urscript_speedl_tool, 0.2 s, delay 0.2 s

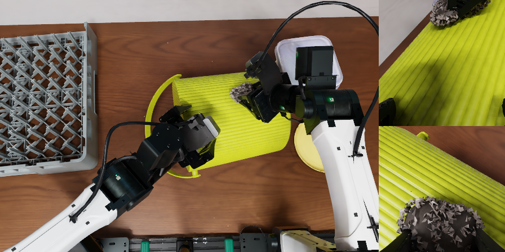R 137 626 289, -53 74 42, 72 12 69, 44. L 24 635 214, 57 50 65, 59 30 -75, 90. Camera 885, 0 95 32, 100 0 0

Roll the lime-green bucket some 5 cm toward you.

speedl(in_tool([-0.005, -0.004, -0.003, 0.00, 0.00, 0.00]), a=5) # right
rq_move(151) # right
speedl(in_tool([0.022, -0.002, -0.020, 0.00, 0.00, 0.00]), a=5) # left
rq_move(0) # left
